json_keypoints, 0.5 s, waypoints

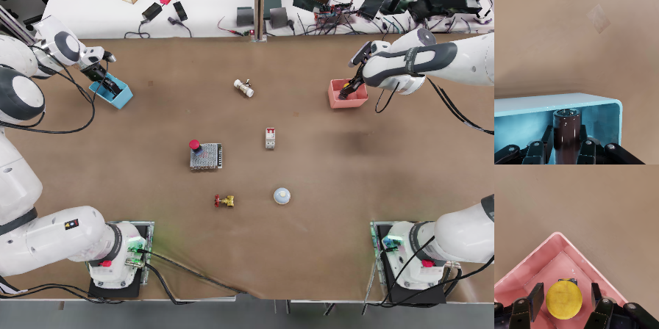R 628 -378 74, 23 27 -94, 76 -65 0, 54. L 636 640 27, -19 -28 -94, -53 -78 34, 29. Camera -12 36 938, 32 2 -95, 0 -100 -2
{"right": {"points": [601.1, -409.6, 186.7, 600.1, -353.6, 74.3, 656.3, -401.8, 74.1]}, "left": {"points": [659.0, 673.1, 140.3, 622.8, 620.7, 35.7, 648.6, 658.9, 19.1]}}

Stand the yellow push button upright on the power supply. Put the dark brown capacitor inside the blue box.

{"right": {"points": [597.2, -410.2, 186.7, 595.7, -354.8, 74.0, 652.0, -402.2, 74.0]}, "left": {"points": [660.0, 674.3, 139.7, 630.4, 632.1, 30.9, 641.0, 647.6, 23.9]}}
